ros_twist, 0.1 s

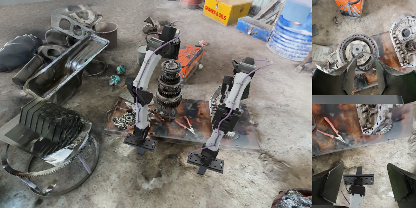R 280 -260 413, 47 -2 -88, -3 -100 0, 87. L 355 119 557, 86 -11 -50, -8 -99 7, 40. Camera -552 -68 1095, 67 21 -72, 31 -95 1

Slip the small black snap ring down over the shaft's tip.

right_twist: {linear: {x: 0.000, y: 0.000, z: 0.000}, angular: {x: 0.00, y: 0.00, z: 0.00}}
right_gripper: {position: 0.087}
left_twist: {linear: {x: 0.059, y: 0.008, z: -0.016}, angular: {x: 0.01, y: 0.00, z: -0.09}}
left_gripper: {position: 0.030}
